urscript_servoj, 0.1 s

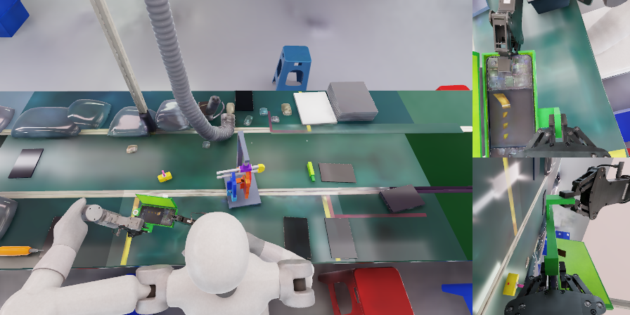R joints 18 14 -61 -107 -74 -9 17, 307 244 146, 32 94 -11, -12 16 98, 17. L joints -18 113 39 -106 -43 -26 -69, 251 352 153, 0 -55 -83, -97 20 -13, 8. Camera -97 -16 1244, 55 -3 -84, -4 -100 2
servoj([0.3143, 0.2411, -1.0686, -1.8622, -1.2883, -0.1526, 0.3016]) # right
rq_move(193) # right
servoj([-0.3136, 1.9655, 0.6728, -1.8573, -0.7532, -0.4520, -1.1978]) # left
rq_move(226) # left

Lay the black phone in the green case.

servoj([-0.3147, 1.9690, 0.6746, -1.8535, -0.7508, -0.4520, -1.1952]) # left
rq_move(255) # left
